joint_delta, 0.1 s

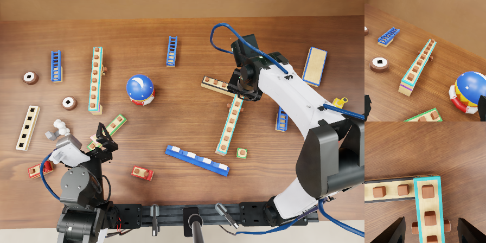R joints 15 106 78 -49 11 39, 386 -181 96, 25 -13 -96, -43 -90 1, 48. L joints -6 2 6 -18 -20 -23, 226 285 168, 94 24 -23, 31 -90 32, 92. Camera 61 29 780, 30 -1 -95, -2 -100 0

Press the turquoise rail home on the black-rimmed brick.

R497529535514519513500
